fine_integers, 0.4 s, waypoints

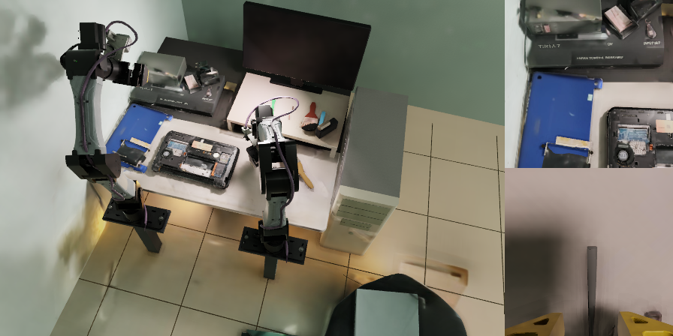R 270 -132 48, 10 10 -99, 68 -73 -1, 26. L 276 275 375, 62 -2 -78, 0 -100 2, 94. Camera -473 -274 1284, 49 12 -86, 23 -97 0
26987,-13200,4826,-28632,-11265,-1964,2641,27551,27525,37512,29476,37,10321,9440

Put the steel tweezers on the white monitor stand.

26326,-13897,925,-28876,-11039,-1731,2644,27551,27523,37511,29483,44,10333,9440
